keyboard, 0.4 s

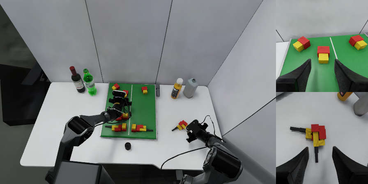R 346 945 389, -15 77 62, 76 -31 57, 46. L -76 934 604, 15 50 85, 98 0 -17, 49. Camera 1027, 2 82 57, 100 -3 0

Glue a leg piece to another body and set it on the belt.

R> a2 r1 w1 x1 L> x1
